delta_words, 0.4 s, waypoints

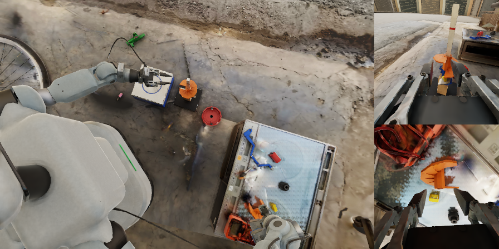R 348 976 -303, 16 99 -6, -39 12 91, 54. L -92 987 330, 98 20 -3, -2 -5 -100, 34. Camera 1253, 0 99 11, 100 0 0

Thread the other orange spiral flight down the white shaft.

R right 3 down 24 near 2 tipaway 1 ccw 1 close 14 L right 0 tipaway 0 close 1
